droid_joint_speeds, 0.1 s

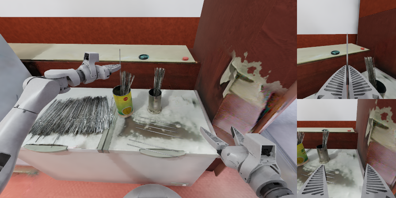R joints -128 3 9 -163 6 -16 6, 352 -259 285, 93 1 -36, 1 -100 0, 119. L joints 36 44 2 -103 -43 35 -22, 733 212 380, 83 -51 -23, -52 -85 3, 3. Base. Camera 60 25 715, 75 1 -67, 1 -100 0

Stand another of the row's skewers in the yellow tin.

[0.00, 0.00, 0.00, 0.00, 0.00, 0.00, 0.00, 0.01, 0.28, -0.17, -0.03, 0.14, 0.25, -0.32, -0.14, 1.00, 0.000, 0.000, 0.00]
